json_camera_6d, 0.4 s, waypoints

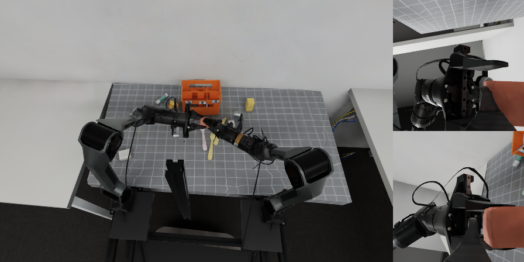R 49 -30 857, -82 -44 36, 24 31 92, 60. L 29 -34 863, 96 12 25, 4 -95 32, 28. Camera 941, 1 -49 -87
{"right": {"position": [0.049, -0.030, 0.857], "rotation": [0.521, -0.840, 0.151, 0.239, 0.313, 0.919], "gripper": 0.060}, "left": {"position": [0.029, -0.034, 0.863], "rotation": [-0.276, 0.297, 0.914, 0.037, -0.947, 0.319], "gripper": 0.028}}

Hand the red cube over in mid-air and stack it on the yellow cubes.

{"right": {"position": [0.044, -0.034, 0.863], "rotation": [0.522, -0.840, 0.152, 0.235, 0.312, 0.921], "gripper": 0.018}, "left": {"position": [0.029, -0.034, 0.863], "rotation": [-0.274, 0.296, 0.915, 0.037, -0.948, 0.317], "gripper": 0.000}}
